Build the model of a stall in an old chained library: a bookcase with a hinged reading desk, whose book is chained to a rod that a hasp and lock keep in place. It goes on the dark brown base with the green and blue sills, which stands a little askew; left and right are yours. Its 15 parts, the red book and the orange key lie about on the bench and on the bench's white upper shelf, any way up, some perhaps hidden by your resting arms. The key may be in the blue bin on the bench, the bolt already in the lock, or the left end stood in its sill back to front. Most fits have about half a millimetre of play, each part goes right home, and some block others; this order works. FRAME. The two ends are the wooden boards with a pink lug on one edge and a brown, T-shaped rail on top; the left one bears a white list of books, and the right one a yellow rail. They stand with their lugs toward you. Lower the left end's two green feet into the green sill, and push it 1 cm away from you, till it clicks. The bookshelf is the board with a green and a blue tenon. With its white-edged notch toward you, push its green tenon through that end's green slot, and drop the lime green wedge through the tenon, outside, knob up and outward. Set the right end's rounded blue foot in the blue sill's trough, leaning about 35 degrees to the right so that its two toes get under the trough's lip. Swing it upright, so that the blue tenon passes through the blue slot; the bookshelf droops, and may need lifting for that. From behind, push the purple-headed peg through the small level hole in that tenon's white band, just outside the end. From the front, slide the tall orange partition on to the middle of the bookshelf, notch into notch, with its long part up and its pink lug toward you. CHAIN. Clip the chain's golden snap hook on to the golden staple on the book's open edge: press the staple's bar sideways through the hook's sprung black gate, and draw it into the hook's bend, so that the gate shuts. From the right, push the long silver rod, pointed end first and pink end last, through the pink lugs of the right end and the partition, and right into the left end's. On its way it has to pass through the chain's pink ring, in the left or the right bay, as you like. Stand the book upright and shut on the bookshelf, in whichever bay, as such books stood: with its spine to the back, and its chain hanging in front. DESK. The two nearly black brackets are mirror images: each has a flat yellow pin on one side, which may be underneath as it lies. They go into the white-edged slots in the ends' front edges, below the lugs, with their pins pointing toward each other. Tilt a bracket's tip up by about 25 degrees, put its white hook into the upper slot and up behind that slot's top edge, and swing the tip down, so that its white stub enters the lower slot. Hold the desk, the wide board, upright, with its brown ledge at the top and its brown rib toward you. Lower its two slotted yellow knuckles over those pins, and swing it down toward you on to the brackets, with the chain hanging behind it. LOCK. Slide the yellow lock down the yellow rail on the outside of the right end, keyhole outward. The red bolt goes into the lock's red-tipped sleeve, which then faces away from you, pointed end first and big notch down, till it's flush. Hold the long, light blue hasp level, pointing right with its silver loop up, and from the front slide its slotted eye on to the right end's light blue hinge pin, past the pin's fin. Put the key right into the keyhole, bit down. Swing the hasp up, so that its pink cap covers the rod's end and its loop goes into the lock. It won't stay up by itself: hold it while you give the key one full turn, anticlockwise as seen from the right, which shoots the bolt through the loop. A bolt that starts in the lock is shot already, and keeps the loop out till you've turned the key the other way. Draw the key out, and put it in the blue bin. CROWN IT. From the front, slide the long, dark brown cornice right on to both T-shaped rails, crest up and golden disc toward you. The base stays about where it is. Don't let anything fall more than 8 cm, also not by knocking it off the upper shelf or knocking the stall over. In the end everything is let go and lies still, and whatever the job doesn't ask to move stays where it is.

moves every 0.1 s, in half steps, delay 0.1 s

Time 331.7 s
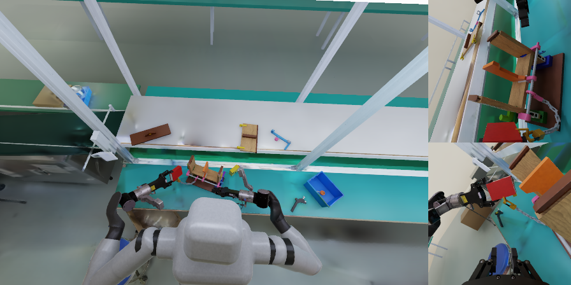C561 R499749318405522524532578555021e603736234 L441749338573535559507582443056e386718220

R521502514504504498500e499498492
R545508528508512495500e498496480
R566512538509516493500e497492468
R586516541513520491500e497488460
R606520541517522486500e498484452
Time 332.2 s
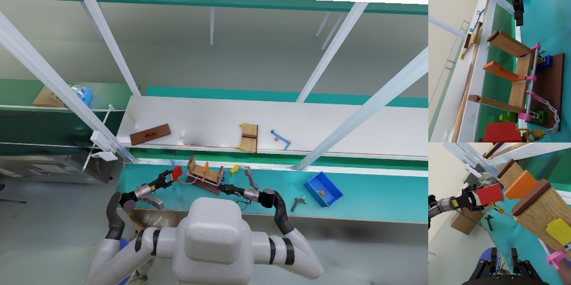C561 R510750324409524533539572557021e603734230 L441749338573535559507582443056e386718220

R623526533515522483500e497480448
R637528524514522477500e495476444
R648530511514520473500e495470442
R652530497511518469500e495466442
R653530483509516465500e495462444
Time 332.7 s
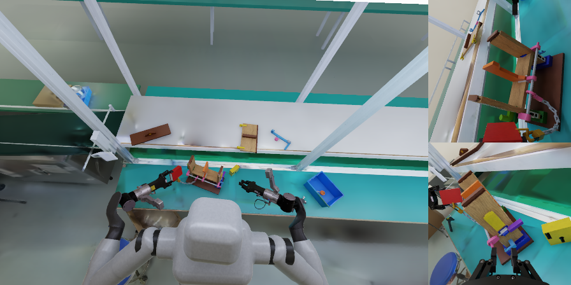C561 R543756330422535552562552558021e602728217 L441749338573535559507582443056e386718220

R648524469507512465500e495460448
R639522460503508466500e496458454
R627516457499506466500e497460460
R611510456497504468500e497464466
R591506460496504474500e496470472
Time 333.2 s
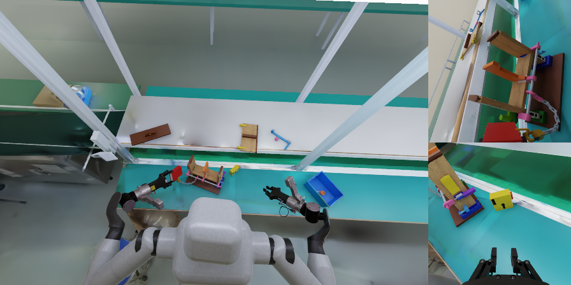C561 R578761322440555559579526556021e602719206 L441749338573535559507582443056e386718220

R567504468496502482500e496476480
R540502480497502490500e497486488
R517502490e497494494
R504500498
hold
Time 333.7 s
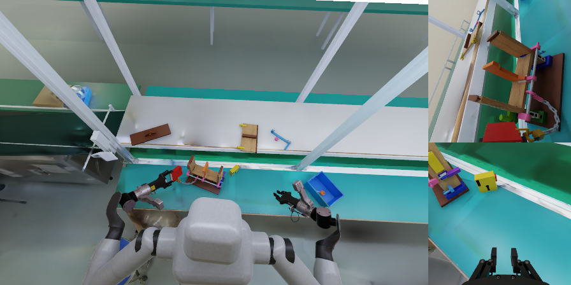C561 R590762316448562558582518554021e601714202 L441749338573535559507582443056e386718220

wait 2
L510502497498504498490e497500506
L539504485497518494490e492506521
L572508470497534492490e486512541
L592512454495546490490e479514558
L597514437495556490490e476512572
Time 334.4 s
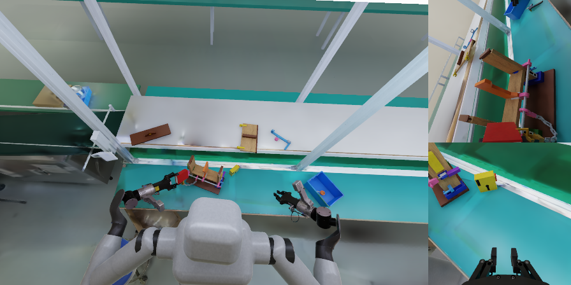C561 R590762316448562558582518554021e601714202 L452751332583533545501580440056e384719226

L586516426495562492490e475506580
L563520420496562496490e475498582
L537524420498558500490e477490576
L516528428498550504490e478482568
L499526442499542506490e483480556
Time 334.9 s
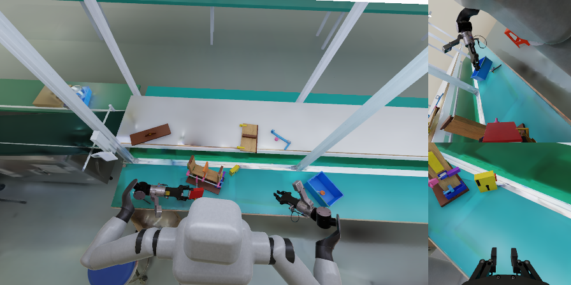C561 R590762316448562558582518554021e601714202 L469756311595529494472578444056e378720243

L488520457501530506490e488482541
L488512479500516504490e492486525
L493506493500508502490e497494512
hold
hold
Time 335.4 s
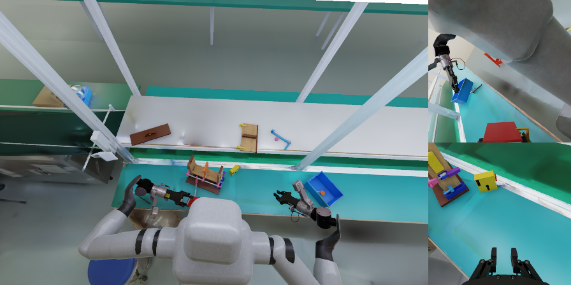C561 R590762316448562558582518554021e601714202 L467760304591532475459577451056e376716251

hold
hold
L502500502e500500500
L506498505498498500490e500502504
L513496509e501502510
L521492512496498500490e502504518
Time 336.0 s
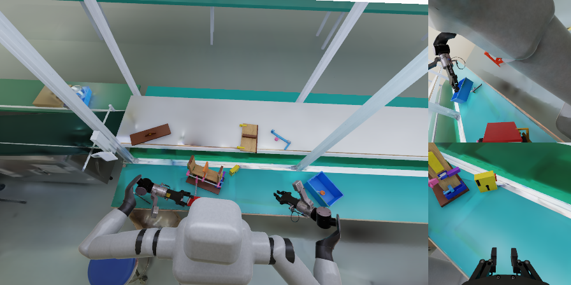C561 R590762316448562558582518554021e601714202 L468760304591532476460577450056e376717252

L528488518496500502490e502506524
L532486521496500504490e503506530
L536482523496500504490e503504534
L540482523494500505490e505504540
L542482522495500506490e506502544
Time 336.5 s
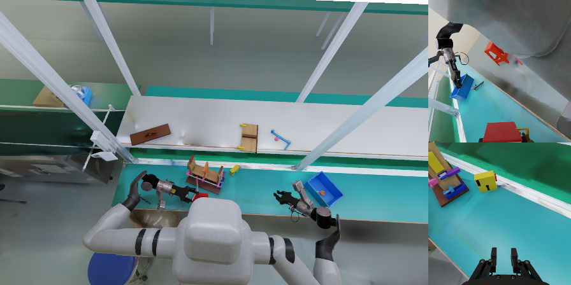C561 R590762316448562558582518554021e601714202 L475757309591535475458572445056e377717259

L544480520493500509490e506498548
L544480520493500511490e506492552
L542482518493500513490e507488554
L538484517493500517490e507482556
L533486513494500521490e507476556
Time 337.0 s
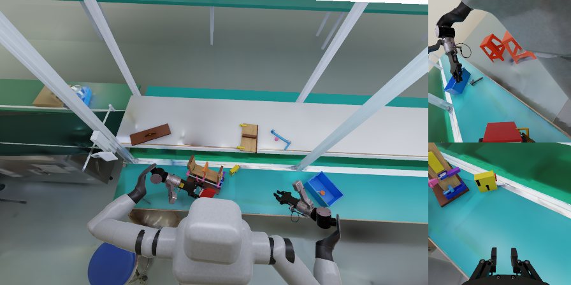C561 R590762316448562558582518554021e601714202 L486754315587542474451562439056e378715272

L527488512494500523490e507470556
L519492510494498525490e507464554
L511496511494496527490e506460550
L503500512494496529490e506454548
L495502512497494530490e506450544
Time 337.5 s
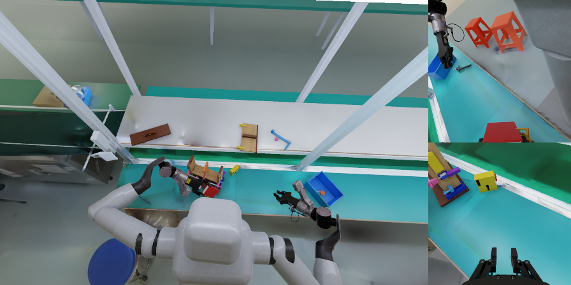C561 R590762316448562558582518554021e601714202 L490753318576559473442545432056e379707284

L485504515497492534490e505446538
L477504514497490534490e505442532
L469504517499486534490e504440524
L461504517499484534490e502440518
L455500518499484532490e503442512
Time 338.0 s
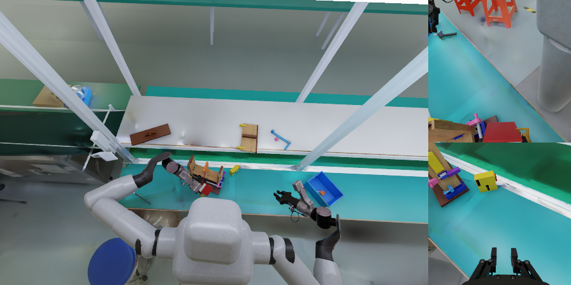C561 R590762316448562558582518554021e601714202 L484755321558578477440522423056e380693292

L451500518501482532490e503444508
L449498518501482530490e502446504
L449494516500482528490e502448500
L449494518502482526490e502454496
L451492514502482524490e501458494
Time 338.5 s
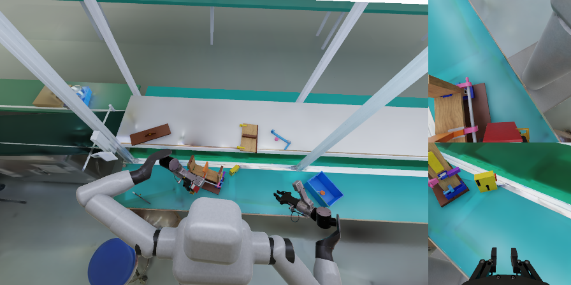C561 R590762316448562558582518554021e601714202 L471755326538591485450506413056e381680293

L457492512502484520490e501464492
L463492509501486516490e501470492
L470494507501488512490e501476494
L478494504501492510490e502482496
L486496503501496506490e502490498
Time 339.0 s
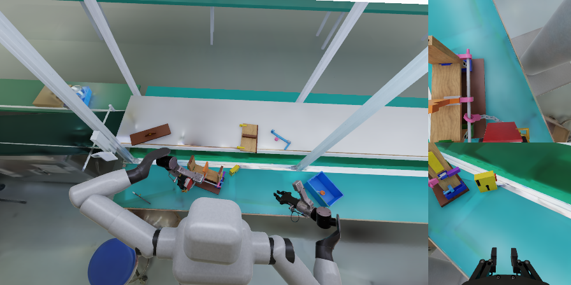C561 R590762316448562558582518554021e601714202 L462754328526596489462500407056e381672292

L494498501e500496500
hold
hold
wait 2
L511500513e514494517
L540500543e541486553
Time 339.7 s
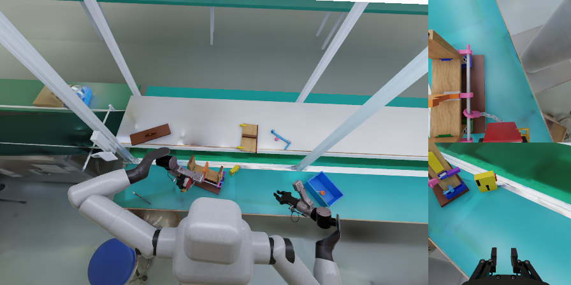C561 R590762316448562558582518554021e601714202 L461753329525596490463499407056e382671293

L566500565e565482577
L563500553e558488565
L530502523e529496530
L508502505
hold
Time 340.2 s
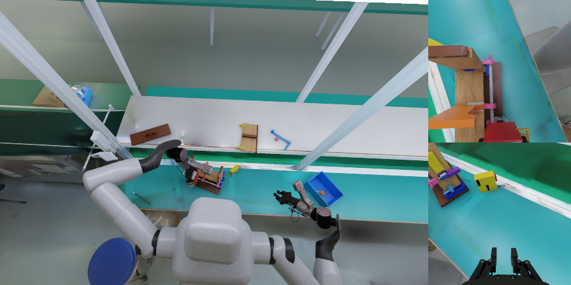C561 R590762316448562558582518554021e601714202 L472753338524596490463499407056e391668304

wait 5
L505500512
L508502523
L510502527
L508502517
L508502517
